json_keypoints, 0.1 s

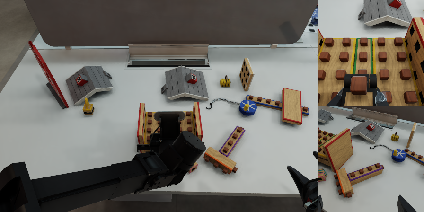R 239 -301 214, 84 44 -31, 46 -89 -1, 75. L 372 -6 126, 86 -1 -51, -1 -100 1, 31. Camera -1 -1 701, 64 4 -77, 2 -100 -3
{"right": {"points": [137.7, -354.0, 251.7, 217.0, -259.4, 214.4, 260.5, -343.4, 213.9]}, "left": {"points": [268.9, -4.9, 187.5, 371.7, -31.8, 126.1, 372.0, 19.3, 125.6]}}

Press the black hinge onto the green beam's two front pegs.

{"right": {"points": [137.7, -354.0, 251.9, 216.9, -259.2, 214.7, 260.6, -343.5, 214.2]}, "left": {"points": [268.5, -3.1, 184.6, 371.8, -13.2, 123.5, 371.8, 6.8, 123.4]}}
